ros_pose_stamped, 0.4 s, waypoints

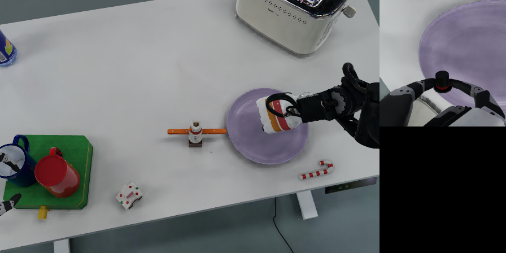R 475 -283 53, 25 -42 -87, 4 90 -42, 18, tips -8 111 203, -9 153 206, -16 119 145, -37 124 145, -55 128 144. L 393 308 184, -5 -62 -78, 98 -19 8, 45, tips -16 111 185, -12 184 187, 1 134 131, 21 141 129, 39 150 128. Camera 148 9 948, 37 -7 -93, -18 -98 0
right_pose: {position: {x: 0.4751, y: -0.2825, z: 0.0527}, orientation: {x: -0.006, y: 0.967, z: -0.219, w: 0.128}}
right_gripper: {position: 0.0177}
right_thumb: {thumb_x: -0.0077, thumb_y: 0.1112, thumb_z: 0.2032}
right_index: {index_x: -0.0088, index_y: 0.1533, index_z: 0.2063}
right_middle: {middle_x: -0.0161, middle_y: 0.1189, middle_z: 0.1446}
right_ring: {ring_x: -0.0365, ring_y: 0.1235, ring_z: 0.1448}
right_little: {little_x: -0.0549, little_y: 0.1281, little_z: 0.1442}
left_pose: {position: {x: 0.3931, y: 0.3076, z: 0.1836}, orientation: {x: 0.738, y: 0.589, z: -0.227, w: 0.239}}
left_gripper: {position: 0.0453}
left_thumb: {thumb_x: -0.0161, thumb_y: 0.1115, thumb_z: 0.1855}
left_index: {index_x: -0.0121, index_y: 0.1838, index_z: 0.1871}
left_middle: {middle_x: 0.0012, middle_y: 0.1342, middle_z: 0.1311}
left_ring: {ring_x: 0.0207, ring_y: 0.1410, ring_z: 0.1294}
left_little: {little_x: 0.0386, little_y: 0.1498, little_z: 0.1282}

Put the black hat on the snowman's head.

right_pose: {position: {x: 0.4455, y: -0.2257, z: 0.0905}, orientation: {x: 0.135, y: 0.987, z: -0.088, w: 0.023}}
right_gripper: {position: 0.0000}
right_thumb: {thumb_x: -0.0077, thumb_y: 0.1111, thumb_z: 0.2033}
right_index: {index_x: -0.0088, index_y: 0.1534, index_z: 0.2063}
right_middle: {middle_x: -0.0161, middle_y: 0.1190, middle_z: 0.1445}
left_pose: {position: {x: 0.3931, y: 0.3075, z: 0.1837}, orientation: {x: 0.737, y: 0.589, z: -0.228, w: 0.240}}
left_gripper: {position: 0.0504}
left_thumb: {thumb_x: -0.0161, thumb_y: 0.1118, thumb_z: 0.1855}
left_index: {index_x: -0.0121, index_y: 0.1837, index_z: 0.1870}
